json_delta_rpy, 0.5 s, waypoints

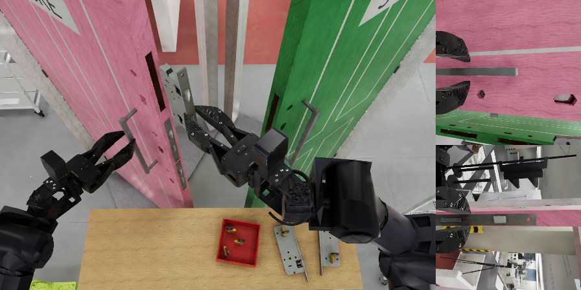R 498 36 578, 75 66 -8, 66 -75 1, 20. L 575 221 343, 75 -64 -17, -65 -76 0, 36. Camera 149 -3 1148, 44 -1 -90, -4 -100 0

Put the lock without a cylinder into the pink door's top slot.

{"right": {"position": {"x": 4.9, "y": 3.9, "z": -1.2}, "rotation": {"roll": 0.0, "pitch": 0.3, "yaw": 0.0}, "grip": 0.00}, "left": {"position": {"x": 5.2, "y": -4.4, "z": 0.3}, "rotation": {"roll": 0.0, "pitch": -0.1, "yaw": 0.1}, "grip": 0.00}}
